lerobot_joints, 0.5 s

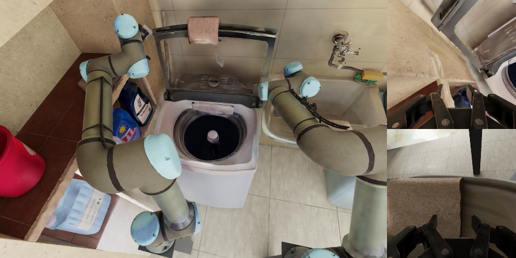R joints -72 -126 -75 -94 76 18, 634 -306 109, -30 -36 -88, -12 93 -34, 71. L joints -65 -100 -80 -54 95 236, 684 501 449, 51 33 -80, -34 -78 -53, 50. Camera -52 -3 1047, 51 22 -83, 21 -97 -13
{"right_j1.pos": -71.7, "right_j2.pos": -126.0, "right_j3.pos": -74.8, "right_j4.pos": -93.9, "right_j5.pos": 75.5, "right_j6.pos": 17.9, "right_grip.pos": 81, "left_j1.pos": -64.9, "left_j2.pos": -99.5, "left_j3.pos": -79.9, "left_j4.pos": -53.6, "left_j5.pos": 94.8, "left_j6.pos": 236.4, "left_grip.pos": 57}

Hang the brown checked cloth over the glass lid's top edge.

{"right_j1.pos": -71.7, "right_j2.pos": -126.0, "right_j3.pos": -74.8, "right_j4.pos": -93.9, "right_j5.pos": 75.5, "right_j6.pos": 17.9, "right_grip.pos": 80, "left_j1.pos": -58.8, "left_j2.pos": -100.5, "left_j3.pos": -70.4, "left_j4.pos": -80.5, "left_j5.pos": 99.7, "left_j6.pos": 223.3, "left_grip.pos": 58}
